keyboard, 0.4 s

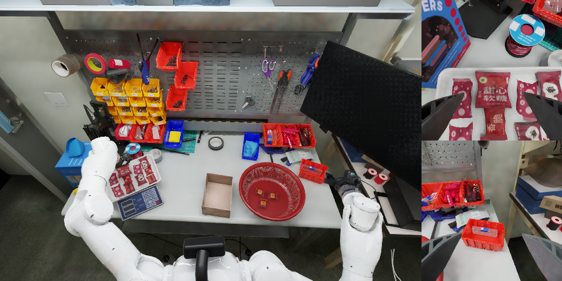R 589 860 558, 23 47 85, 97 0 -26, 77. L -524 951 686, -20 91 38, 88 0 47, 77. Camera 1120, -1 74 67, 100 2 0

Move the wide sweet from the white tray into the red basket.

L> a6 f58 w9 q1
